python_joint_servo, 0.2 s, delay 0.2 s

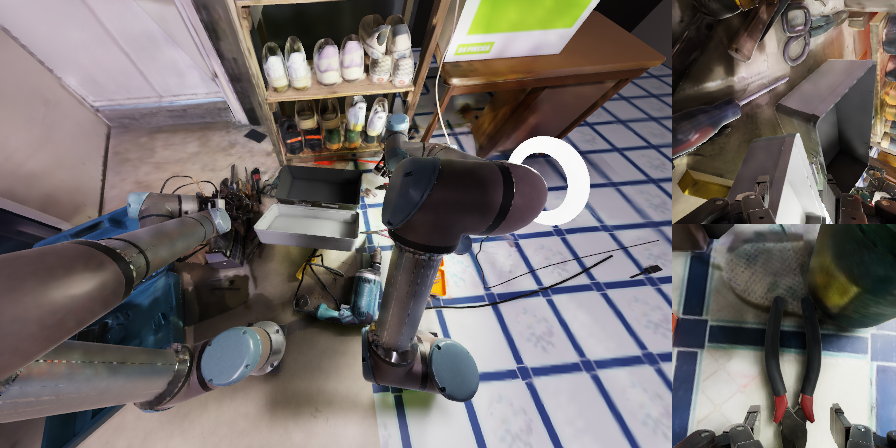R joints 86 -53 84 -123 -97 -106, 707 -212 54, 2 -12 -99, -98 -20 0, 59. L joints 111 -80 128 -149 -141 146, 457 362 161, 38 -68 -62, 61 -32 72, 48. Camera 77 -3 770, 47 5 -88, 5 -100 -3
right.servo_j([1.494, -0.921, 1.469, -2.153, -1.697, -1.841])
right.gripper.move(0.059)
left.servo_j([1.940, -1.400, 2.236, -2.593, -2.457, 2.540])
left.gripper.move(0.048)

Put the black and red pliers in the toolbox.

right.servo_j([1.491, -0.877, 1.487, -2.215, -1.697, -1.844])
right.gripper.move(0.060)
